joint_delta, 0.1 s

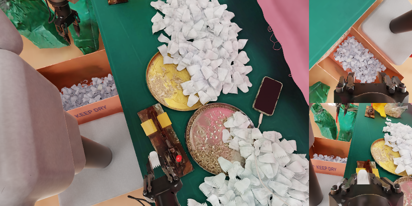R joints -57 -28 10 129 62 14 -46, 276 -131 178, 4 77 -64, 98 9 16, 24. L joints 46 48 29 -131 -59 22 41, 114 426 54, -13 -11 -99, -71 -69 17, 52. Camera 268 -161 744, 10 30 -95, 95 -32 0

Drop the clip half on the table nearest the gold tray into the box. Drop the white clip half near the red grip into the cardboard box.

R569557445515607495487493 L500500500500500500500501
